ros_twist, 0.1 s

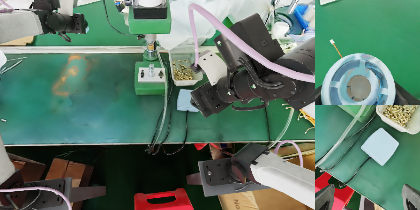R 188 -210 189, 36 19 -91, 47 -88 0, 72. L 618 192 95, 75 -16 -65, -22 -98 0, 52. Camera -9 -54 580, 42 -6 -90, -11 -99 2

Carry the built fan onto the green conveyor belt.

right_twist: {linear: {x: 0.000, y: 0.000, z: 0.000}, angular: {x: 0.00, y: 0.00, z: 0.00}}
right_gripper: {position: 0.072}
left_twist: {linear: {x: 0.072, y: 0.016, z: -0.020}, angular: {x: -0.03, y: -0.05, z: 0.01}}
left_gripper: {position: 0.049}
